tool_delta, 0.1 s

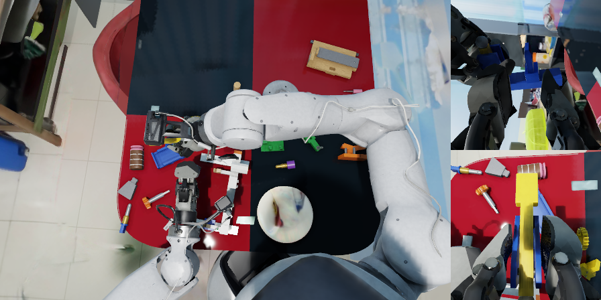R -137 696 183, -70 71 2, 6 3 100, 26. L -94 737 125, 7 1 100, 12 99 -2, 24. Camera 994, 0 97 22, 100 0 0

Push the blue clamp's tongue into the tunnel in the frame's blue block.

R500500500500500500474 L499501492499499500501
